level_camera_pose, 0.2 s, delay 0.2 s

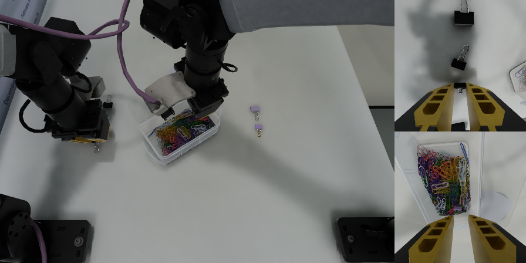R -1 452 308, -9 99 7, -51 -11 85, 23. L -204 494 255, 13 99 -1, 99 -13 1, 18. Camera 513, 0 88 48, 100 0 0
R500613327491599507449489585023 L449623314513599499599487501018

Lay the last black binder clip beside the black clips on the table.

R500614326492599507447490584024 L449624314514599500599486501013
